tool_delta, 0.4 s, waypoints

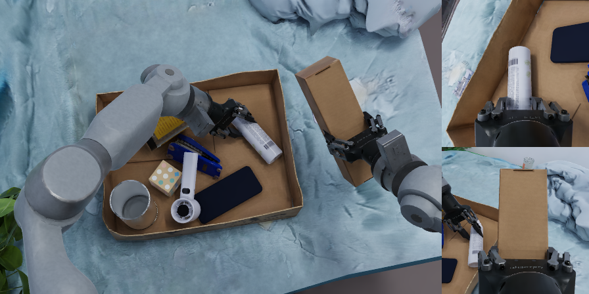R 244 1041 425, -30 63 71, 87 -13 48, 73. L 65 1222 482, 61 79 5, -66 54 -53, 44. Camera 1261, 0 94 33, 100 0 0

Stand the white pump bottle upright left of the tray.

R500500500500500500493 L522456432500500500456
